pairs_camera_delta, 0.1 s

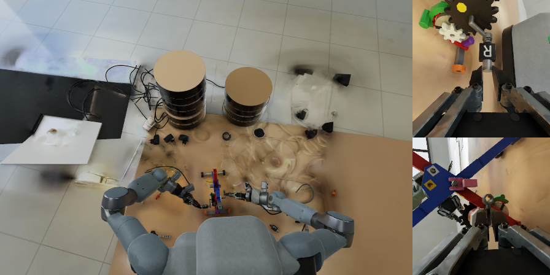R 113 334 1377, -91 1 41, 39 36 85, 7. L -37 396 1346, 75 62 23, 10 25 -96, 14. Camera 1517, 0 -40 -92

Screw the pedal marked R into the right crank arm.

R: position x=+0 y=+0 z=+0 rotation rx=+0.0 ry=+0.0 rz=+0.1 grip=-7 | L: position x=+2 y=+0 z=+0 rotation rx=+3.4 ry=-0.5 rz=+0.7 grip=-14
